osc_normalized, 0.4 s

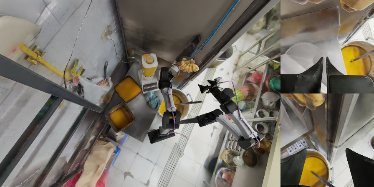R 273 -194 213, 96 12 -25, 12 -99 0, 83. L 436 32 167, 49 -67 -56, -84 -55 -7, 6. Camera 98 386 1156, 25 -7 -96, -30 -95 -1

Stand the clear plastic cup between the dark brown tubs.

[0.000, 0.000, 0.000, 0.000, 0.000, 0.000, -0.93, -0.163, -0.015, 0.305, -0.001, -0.006, 0.025, 1.00]
